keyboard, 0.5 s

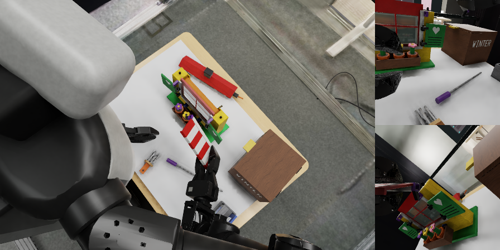R 71 901 151, 19 24 95, -79 61 1, 15. L -121 1027 225, 89 44 9, -42 88 -22, 30. Camera 1142, 0 97 25, 100 0 0

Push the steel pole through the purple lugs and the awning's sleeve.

R> x15 L> d7 f17 s21 k17 q5 j10
